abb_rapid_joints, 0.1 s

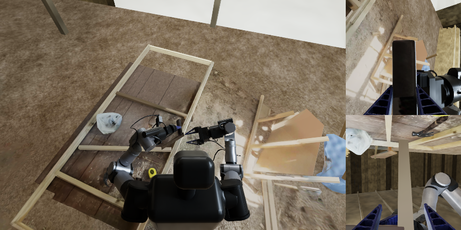R joints -41 -20 -12 -77 -93 102 15, 389 -43 271, -8 95 -32, -100 -9 -2, 57. L joints -41 39 -11 -129 57 77 12, 429 14 341, 55 -65 -52, 6 -60 80, 31. Camera -121 44 1366, 54 0 -84, -1 -100 -1
T_ROB_R: MoveAbsJ [-40.6,-20.2,-11.5,-76.9,-92.9,102.0,15.2], vmax, fine, tool0;
T_ROB_R: g_MoveTo 56.9;
T_ROB_L: MoveAbsJ [-40.6,38.5,-10.7,-128.7,57.4,77.4,11.5], vmax, fine, tool0;
T_ROB_L: g_MoveTo 31.0;

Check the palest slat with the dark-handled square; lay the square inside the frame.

T_ROB_R: MoveAbsJ [-39.9,-20.7,-10.6,-76.9,-95.1,100.6,16.0], vmax, fine, tool0;
T_ROB_R: g_MoveTo 56.3;
T_ROB_L: g_MoveTo 0.0;
